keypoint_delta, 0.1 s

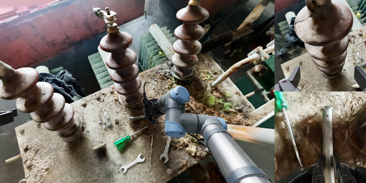R 66 821 197, -39 92 -7, -15 1 99, 18. L -393 425 110, -4 87 48, 100 2 4, 87. Camera 857, 2 92 39, 100 -2 0

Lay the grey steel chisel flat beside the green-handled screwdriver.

R500482501497500519503500484 L500500500505500500496500500
